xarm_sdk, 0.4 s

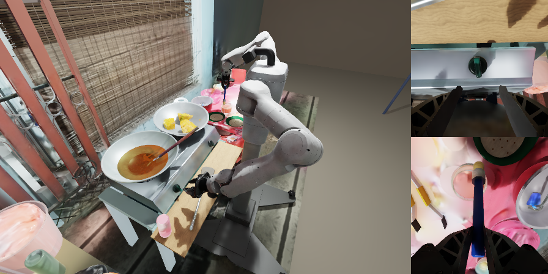R 373 -573 405, 9 -27 -96, 95 33 0, 15. L 201 420 329, 82 -4 -58, 6 100 1, 56. Camera -119 907 1103, 33 -71 -62, -91 -42 0
right.set_servo_cartesian([373.4, -573.2, 404.6, -179.8, 16.5, 109.2])
right.set_gripper_position(153)
left.set_servo_cartesian([201.2, 420.3, 328.7, 179.1, 54.8, 176.0])
left.set_gripper_position(576)

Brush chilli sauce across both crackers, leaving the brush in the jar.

right.set_servo_cartesian([378.2, -563.1, 399.7, -179.9, 16.4, 110.7])
right.set_gripper_position(0)
left.set_servo_cartesian([201.1, 420.2, 328.4, 179.1, 54.8, 176.1])
left.set_gripper_position(575)
